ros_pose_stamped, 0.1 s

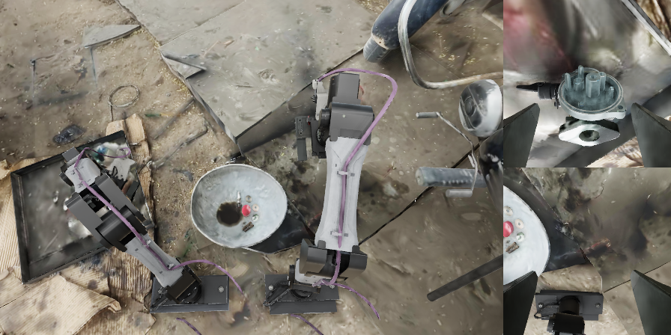R 274 -203 297, 43 1 -90, 3 -100 0, 87. L 269 415 33, 15 -7 -99, -42 -91 0, 86. Camera -111 -36 954, 48 1 -88, -3 -100 -2
right_pose: {position: {x: 0.2738, y: -0.2032, z: 0.2969}, orientation: {x: -0.975, y: -0.013, z: -0.221, w: 0.002}}
right_gripper: {position: 0.0870}
left_pose: {position: {x: 0.2685, y: 0.4154, z: 0.0330}, orientation: {x: 0.974, y: -0.213, z: 0.081, w: 0.016}}
left_gripper: {position: 0.0863}

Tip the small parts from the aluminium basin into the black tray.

right_pose: {position: {x: 0.2739, y: -0.2031, z: 0.2970}, orientation: {x: -0.975, y: -0.013, z: -0.222, w: 0.002}}
left_pose: {position: {x: 0.2694, y: 0.4153, z: 0.0559}, orientation: {x: 0.974, y: -0.213, z: 0.082, w: 0.017}}
left_gripper: {position: 0.0870}
